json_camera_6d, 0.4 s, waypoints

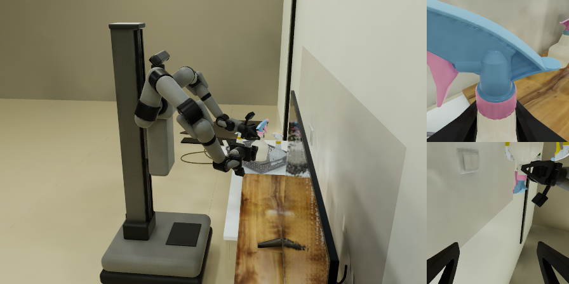R 162 24 1778, 51 -27 82, -86 -16 49, 77. L 250 -26 2072, 74 41 -53, -65 28 -70, 34. Base. Camera 892, 0 -94 -34
{"right": {"position": [0.162, 0.024, 1.778], "rotation": [-0.002, 0.950, 0.312, -0.858, -0.162, 0.488], "gripper": 0.077}, "left": {"position": [0.250, -0.026, 2.072], "rotation": [0.139, -0.870, -0.472, -0.655, 0.277, -0.703], "gripper": 0.034}, "base": [0.000, 0.000, 0.000]}

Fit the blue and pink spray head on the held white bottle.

{"right": {"position": [0.162, 0.024, 1.778], "rotation": [-0.002, 0.950, 0.311, -0.857, -0.162, 0.488], "gripper": 0.078}, "left": {"position": [0.261, -0.038, 2.112], "rotation": [0.162, -0.890, -0.426, -0.455, 0.315, -0.833], "gripper": 0.000}, "base": [0.000, 0.000, 0.000]}
